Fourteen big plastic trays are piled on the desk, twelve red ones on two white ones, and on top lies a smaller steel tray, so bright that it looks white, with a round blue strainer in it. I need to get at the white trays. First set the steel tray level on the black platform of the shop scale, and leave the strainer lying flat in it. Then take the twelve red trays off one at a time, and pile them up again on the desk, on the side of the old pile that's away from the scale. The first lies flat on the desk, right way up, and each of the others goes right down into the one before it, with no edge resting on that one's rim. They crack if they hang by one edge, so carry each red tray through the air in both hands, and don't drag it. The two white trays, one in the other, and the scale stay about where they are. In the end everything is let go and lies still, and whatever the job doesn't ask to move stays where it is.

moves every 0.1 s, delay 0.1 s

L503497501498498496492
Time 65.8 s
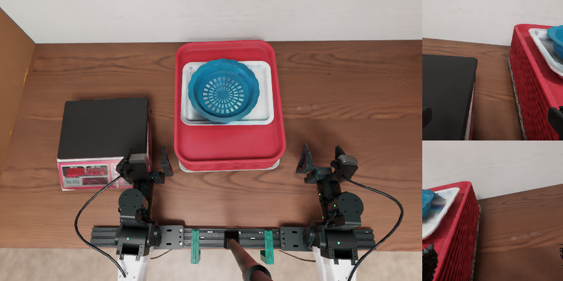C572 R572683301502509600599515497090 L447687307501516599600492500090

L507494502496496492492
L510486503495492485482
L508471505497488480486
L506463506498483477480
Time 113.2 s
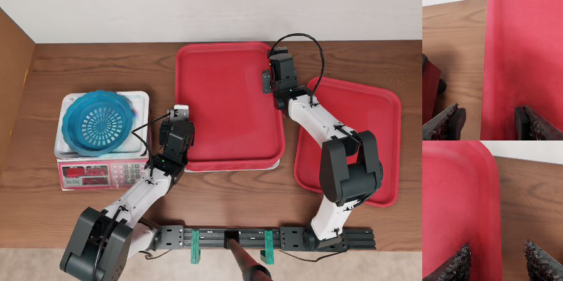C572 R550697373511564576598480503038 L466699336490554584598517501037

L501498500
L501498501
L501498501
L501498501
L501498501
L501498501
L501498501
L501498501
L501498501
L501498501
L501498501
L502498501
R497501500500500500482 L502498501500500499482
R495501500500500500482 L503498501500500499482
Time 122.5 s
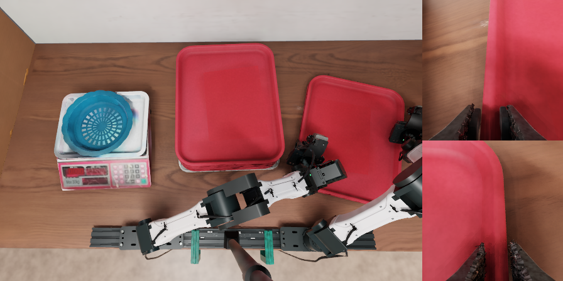C572 R662722333531564570595483473015 L572723322512553584595519474014

R499494500501499498524 L501499501499500498524
R499494500501499498524 L501499501499500498524
R499494500500499499517 L501499500499500498518
R498496501
R498494502
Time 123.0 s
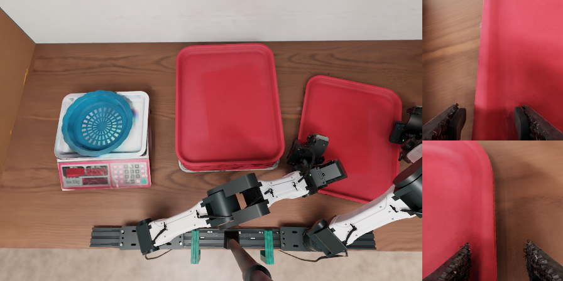C572 R662722333532564570595480474038 L572723322512553584595520474037

R498495502
R498487502 L501491500
R498479501 L501483499
R499461502 L501465499
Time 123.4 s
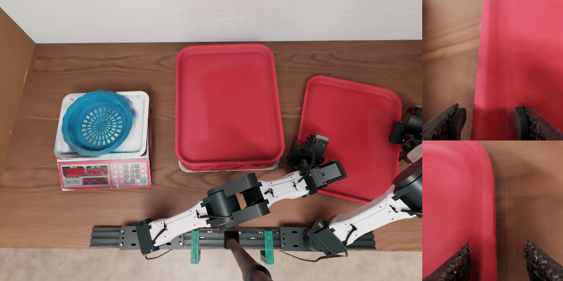C572 R662722333532565569595481474038 L572723322512553584594520474037

R502443505504500499500 L503446499
R506422510507500497500 L508425501500500494500
R512424516510500493500 L514428503502500490500
R519427520513500489500 L516439504503500487500
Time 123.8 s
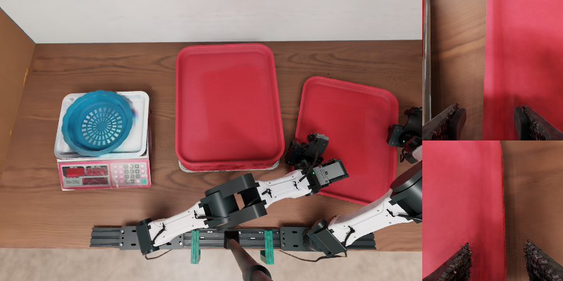C572 R657720329525574562596488476038 L570717321507556583593527473037

R519420517512500490500 L511436502502500490500
R516431513511501492500 L507450501501500493500
R518433515513501490500 L509454502502500491500
R516421515513501490500 L507441502502500490500
